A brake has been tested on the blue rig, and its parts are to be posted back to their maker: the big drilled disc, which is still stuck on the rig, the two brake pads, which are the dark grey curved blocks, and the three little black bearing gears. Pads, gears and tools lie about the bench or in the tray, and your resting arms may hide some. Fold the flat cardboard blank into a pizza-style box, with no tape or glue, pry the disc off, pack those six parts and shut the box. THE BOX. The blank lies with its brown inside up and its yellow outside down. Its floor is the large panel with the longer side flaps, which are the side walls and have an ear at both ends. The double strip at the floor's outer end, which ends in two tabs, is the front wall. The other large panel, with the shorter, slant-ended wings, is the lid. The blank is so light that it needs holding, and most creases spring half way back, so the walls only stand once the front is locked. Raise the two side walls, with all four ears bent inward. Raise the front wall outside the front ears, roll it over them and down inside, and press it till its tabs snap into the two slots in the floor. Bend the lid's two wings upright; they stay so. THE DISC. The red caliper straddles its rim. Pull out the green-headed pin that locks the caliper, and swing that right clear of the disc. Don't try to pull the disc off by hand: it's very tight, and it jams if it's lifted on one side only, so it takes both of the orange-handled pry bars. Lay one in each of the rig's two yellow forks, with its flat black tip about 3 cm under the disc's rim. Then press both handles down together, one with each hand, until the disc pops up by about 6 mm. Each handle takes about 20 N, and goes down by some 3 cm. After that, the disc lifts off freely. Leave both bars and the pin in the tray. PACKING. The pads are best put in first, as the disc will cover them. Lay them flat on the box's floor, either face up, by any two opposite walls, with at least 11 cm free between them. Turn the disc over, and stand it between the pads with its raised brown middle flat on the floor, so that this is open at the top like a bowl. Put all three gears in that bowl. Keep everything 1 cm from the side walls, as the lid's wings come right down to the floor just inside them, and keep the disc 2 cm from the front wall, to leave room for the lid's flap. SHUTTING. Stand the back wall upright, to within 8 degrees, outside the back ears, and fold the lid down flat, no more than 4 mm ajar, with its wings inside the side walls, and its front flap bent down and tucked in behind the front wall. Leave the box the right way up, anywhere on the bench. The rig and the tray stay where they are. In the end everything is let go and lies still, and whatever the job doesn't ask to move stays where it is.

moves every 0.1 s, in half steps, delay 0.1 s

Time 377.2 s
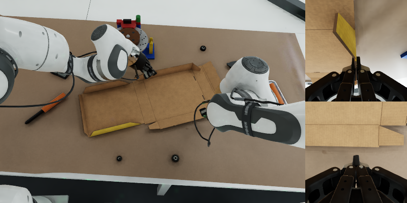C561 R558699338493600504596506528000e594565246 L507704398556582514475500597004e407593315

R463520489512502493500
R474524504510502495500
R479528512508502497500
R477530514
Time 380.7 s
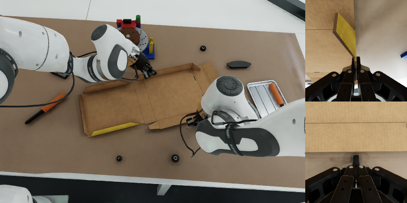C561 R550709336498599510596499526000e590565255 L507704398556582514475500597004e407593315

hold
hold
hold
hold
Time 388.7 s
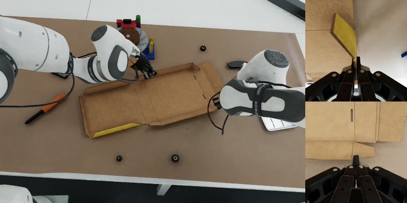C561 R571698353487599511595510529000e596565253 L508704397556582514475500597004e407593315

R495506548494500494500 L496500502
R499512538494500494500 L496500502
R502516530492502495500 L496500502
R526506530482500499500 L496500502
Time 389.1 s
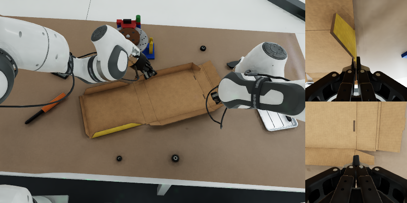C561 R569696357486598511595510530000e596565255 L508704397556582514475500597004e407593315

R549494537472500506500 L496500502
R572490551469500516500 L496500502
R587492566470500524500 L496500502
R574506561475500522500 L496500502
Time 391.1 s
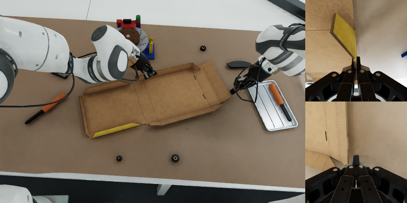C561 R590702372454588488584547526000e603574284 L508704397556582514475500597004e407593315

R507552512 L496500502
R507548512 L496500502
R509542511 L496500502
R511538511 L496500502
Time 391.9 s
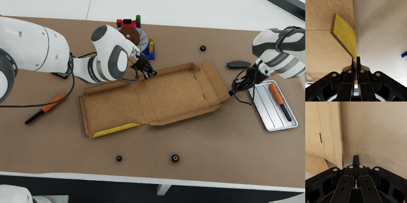C561 R589706372455588488585547525000e603575287 L508704397556582514475500597004e407593315

R507514510 L496500502
R504502506 L496500502
R504494502 L496500502
R502494496 L496500502
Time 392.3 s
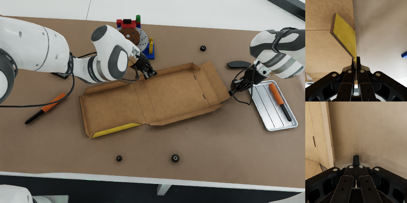C561 R590709374455588487585547525000e603577290 L508704397556582514475500597004e407593315

R502494494 L496500502
R502494494 L496500502
R502494494 L496500502
R502494494 L496500502
R500494494 L496500502
R500494494 L496500502
R500494494 L496500502
R500494494 L496500502
R500494494 L496500502
R500496494 L496500502
R500496494 L496500502
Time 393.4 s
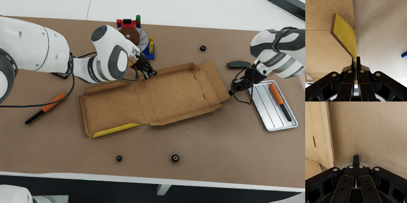C561 R590709374455588487585547525000e603577290 L508704397556582514475500597004e407593315

R502498494 L496500502
R502500494 L496500502
R502502494 L496500502
R502502496 L496500502
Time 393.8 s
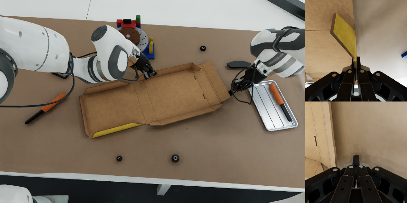C561 R590708374455588487585547525000e603577290 L508704397556582514475500597004e407593315

R502502498 L496500502
L496500502
L496500502
L496500502
R512492475503500492500 L496500502
R521482450509500485500 L496500502
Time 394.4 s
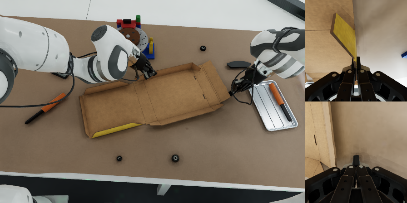C561 R590709373455589487585547525000e603576288 L508704397556582514475500597004e407593315

R525474428513502479500 L496500502
R520466412516504475500 L496500502
R501470404518504473500 L496500502
R483476403520506471500 L496500502
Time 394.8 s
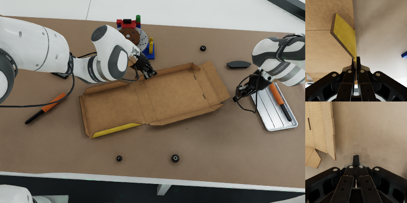C561 R594707364464593490588537529000e602572279 L508704397556582514475500597004e407593315

R467484404522508470500 L496500502
R459490407522508472500 L496500502
R467492434517508481500 L496500502
R462496451515506483500 L496500502
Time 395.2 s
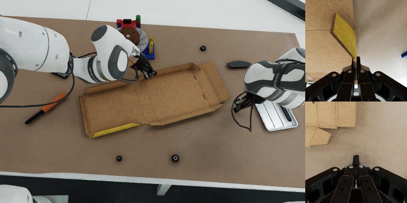C561 R591705350477597499592522531000e599566262 L508704397556582514475500597004e407593315

R462498469513508485500 L496500502
R467500484511508487500 L496500502
R462502495509506489500 L496500502
R462502505507506491500 L496500502
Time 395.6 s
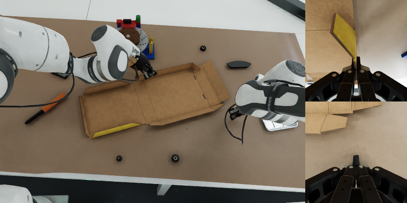C561 R586706343484599504594514532000e598565253 L508704397556582514475500597004e407593315

R463502509506506494500 L496500502
R467500512506506496500 L496500502
R471500512506506496500 L496500502
R473502514504506496500 L496500502
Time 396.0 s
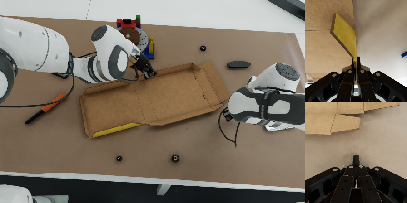C561 R582706342486599505594511532000e597565252 L508704397556582514475500597004e407593315

R473504512504506498500 L496500502
R471504514504506498500 L496500502
R471506514504506498500 L496500502
R475506514504506498500 L496500502
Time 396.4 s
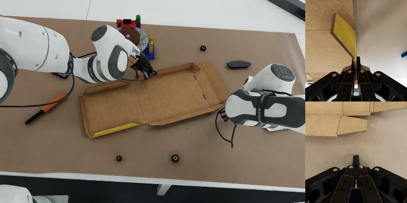C561 R579707342488599506594510532000e596565252 L508704397556582514475500597004e407593315

R481506513504506498500 L496500502
R485506515504506498500 L496500502
R487506515502506498500 L496500502
R487506515502506500500 L496500502
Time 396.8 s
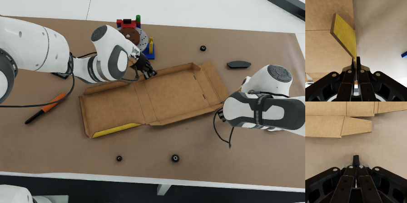C561 R578707342488599506594509532000e596565252 L508704397556582514475500597004e407593315

R487506515502506500500 L496500502
R489506515 L496500502
R491506511 L496500502
R495506508 L496500502
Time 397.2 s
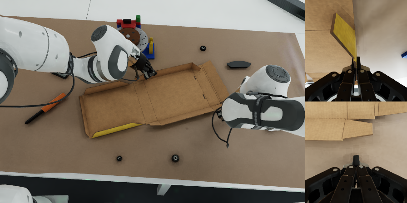C561 R577707343489599508595508530000e596565253 L508704397556582514475500597004e407593315

R499504508 L496500502
R499500508 L496500502
R500498506 L496500502
R500498504 L496500502
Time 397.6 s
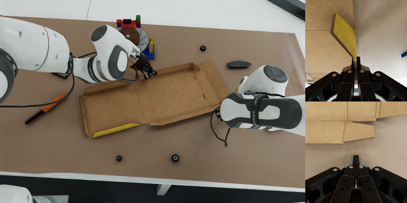C561 R576708344489599508595508529000e595565254 L508704397556582514475500597004e407593315

L496500502
R504498498 L496500502
R504498498 L496500502
R504498498 L496500502
R504498498 L496500502
R504498498 L496500502
R504498498 L496500502
R504498498 L496500502
R504498498 L496500502
R502498496 L496500502
R502498496 L496500502
R502498496 L496500502
L496500502
L496500502
L496500502
R498498506 L496500502
R497498512 L496500502
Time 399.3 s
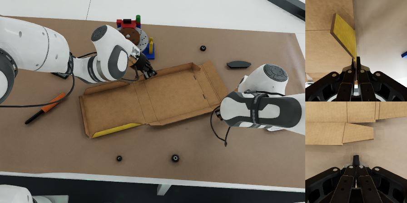C561 R576708344489599507595509529000e595565255 L508704397556582514475500597004e407593315

R495498520 L496500502
R492500525 L496500502
R492502529 L496500502
R490508531 L496500502
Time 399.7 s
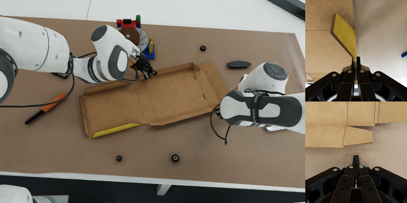C561 R576707345489599508595508530000e595565255 L508704397556582514475500597004e407593315

R490512533 L496500502
R488514533 L496500502
R490516527 L496500502
R491514521 L496500502
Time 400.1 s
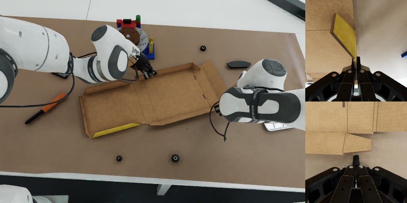C561 R575706349489599508595508530000e595565257 L508704397556582514475500597004e407593315

R491510519 L496500502
R489504521 L496500502
R488500523 L496500502
R486498527 L496500502
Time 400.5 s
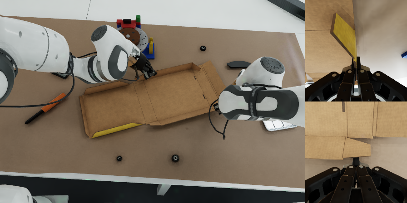C561 R575706351489599508595508530000e595565259 L508704397556582514475500597004e407593315

R486498527 L496500502
R486498531 L496500502
R484498531 L496500502
R484498533 L496500502
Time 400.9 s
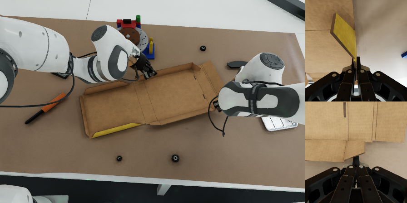C561 R574704352489599508595508530000e595565259 L508704397556582514475500597004e407593315

R482498533 L496500502
R480500533 L496500502
R480500531 L496500502
R480502531 L496500502
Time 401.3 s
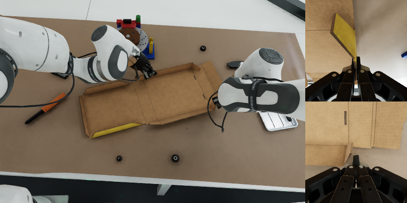C561 R573702355489599508595508530000e595566260 L508704397556582514475500597004e407593315

R478502530 L496500502
R478504530 L496500502
R480506524 L496500502
R483510517 L496500502
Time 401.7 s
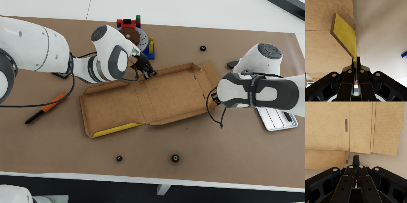C561 R572701358489599508595508530000e595566261 L508704397556582514475500597004e407593315

R485512511 L496500502
R485512509 L496500502
R499494514490502505500 L496500502
R513476519483500509500 L496500502
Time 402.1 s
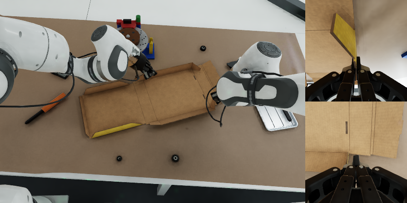C561 R572700359489599508595508530000e595566262 L508704397556582514475500597004e407593315

R530462530477500518500 L496500502
R545452539476498524500 L496500502
R556472548480498533500 L496500502
R562492558485498537500 L496500502
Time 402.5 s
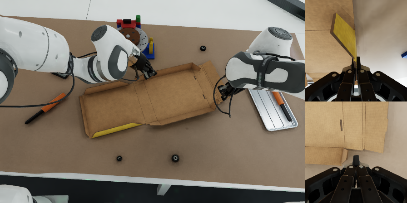C561 R579692361482598495595518527000e597567264 L508704397556582514475500597004e407593315

R556512558489498537500 L496500502
R556528560489496539500 L496500502
R553532562489496541500 L496500502
R534528556492496535500 L496500502
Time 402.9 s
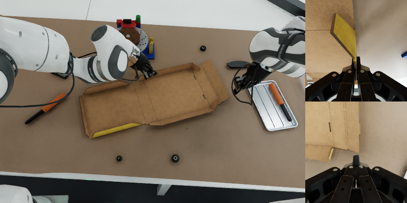C561 R590693366469594490591533525000e600569272 L508704397556582514475500597004e407593315

R516540549496498526500 L496500502
R495552540499498520500 L496500502
R480544527501498516500 L496500502
R473542520503498514500 L496500502
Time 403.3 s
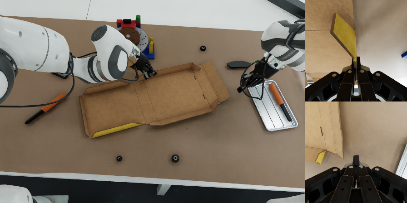C561 R596698371460590486587543524000e604573282 L508704397556582514475500597004e407593315

R473538518505498510500 L496500502
R473536518507498510500 L496500502
R473532520507500508500 L496500502
R473532522509500507500 L496500502
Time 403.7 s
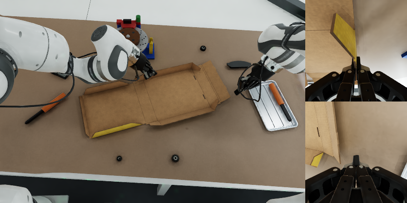C561 R594702371458589484586545523000e604575286 L508704397556582514475500597004e407593315

R473532522508500505500 L496500502
R475532520508500505500 L496500502
R475532518508500505500 L496500502
R475532518508500505500 L496500502
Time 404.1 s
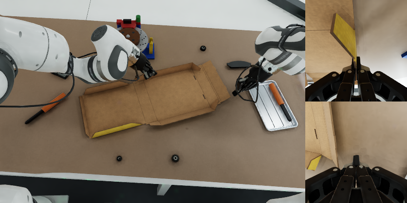C561 R593705371458589484586545523000e604576287 L508704397556582514475500597004e407593315

R475530518508500505500 L496500502
R477524516508500505500 L496500502
R479520516508500505500 L496500502
R481516515508500505500 L496500502
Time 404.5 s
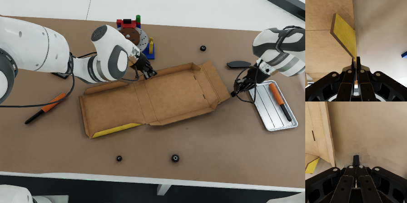C561 R593707372458589484586545523000e604576289 L508704397556582514475500597004e407593315

R481514515508500505500 L496500502
R481514515509500507500 L496500502
R481514515509500507500 L496500502
R485514511506500504500 L496500502
R490510505 L496500502
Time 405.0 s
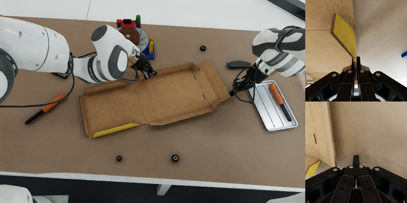C561 R591708373456589486585546524000e604577289 L508704397556582514475500597004e407593315

R494506500 L496500502
L496500502
R502496498 L496500502
R502496498 L496500502
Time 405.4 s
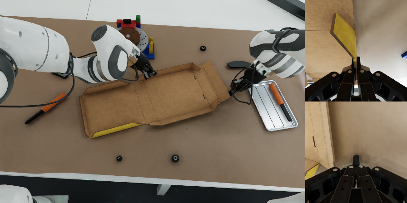C561 R590709374456589487585546525000e604577290 L508704397556582514475500597004e407593315

R502496498 L496500502
R502496498 L496500502
R502496498 L496500502
R502496498 L496500502
R502496498 L496500502
R502496498 L496500502
R502496498 L496500502
R502496498 L496500502
R502496498 L496500502
R502496498 L496500502
R502496498 L496500502
R502496498 L496500502
L496500502
L496500502
L496500502
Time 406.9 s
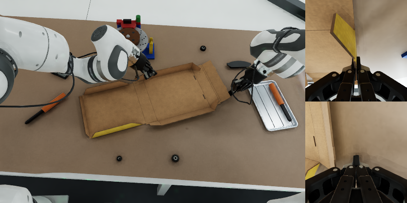C561 R590709374456589487585546525000e604577289 L508704397556582514475500597004e407593315

L496500502
L496500502
R510472493502500494500 L496500502
R517442487503498488500 L496500502
R519424479505500482500 L496500502
R516416467504500476500 L496500502
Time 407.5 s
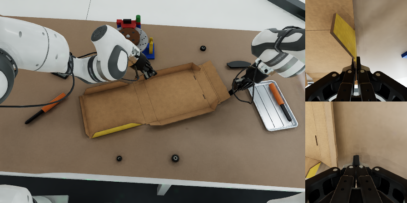C561 R591706374457590489586544526000e603575287 L508704397556582514475500597004e407593315

R492438450506502470500 L496500502
R468466440508502465500 L496500502
R449494435511502463500 L496500502
R437510434513500461500 L496500502
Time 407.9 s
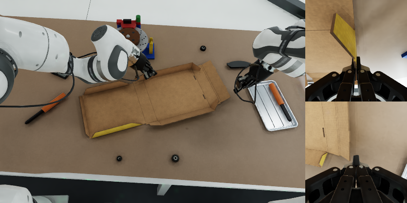C561 R591696369468594493590533527000e601570275 L508704397556582514475500597004e407593315

R440522442514500465500 L496500502
R449528454512502467500 L496500502
R464532470510502475500 L496500502
R473534484507502479500 L496500502
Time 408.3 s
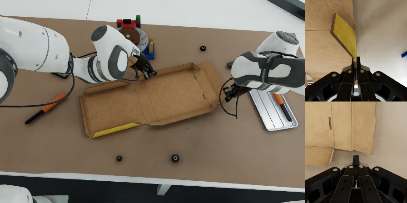C561 R581700360484599498594516529000e597567266 L508704397556582514475500597004e407593315

R486524497505502486500 L496500502
R492512505503502492500 L496500502
R495506510502500494500 L496500502
R495502512 L496500502
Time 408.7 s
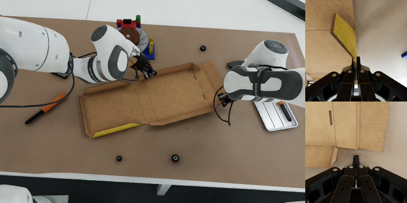C561 R579703357489599500595511529000e596567265 L508704397556582514475500597004e407593315

R487500513 L496500502
R477500512 L496500502
R469498512 L496500502
R463496515 L496500502
